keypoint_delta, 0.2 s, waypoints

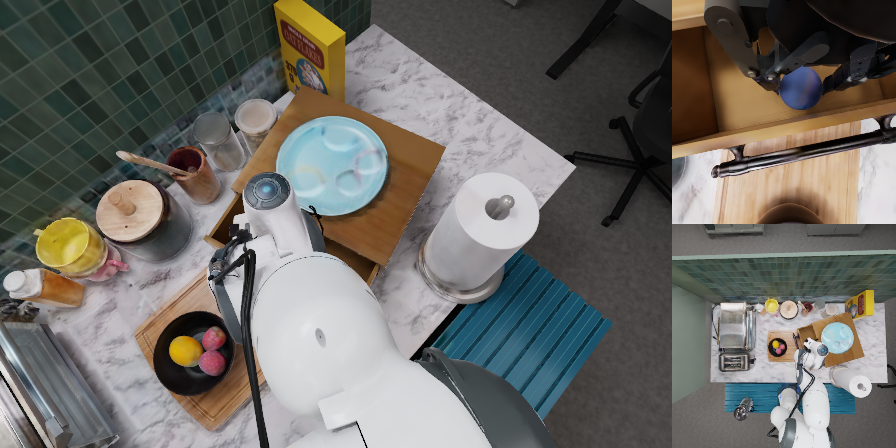R -111 893 240, -2 100 -1, 78 1 -63, 78. Camera 938, -1 94 35, 100 1 0

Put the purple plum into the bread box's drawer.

R500499504534501477472500529
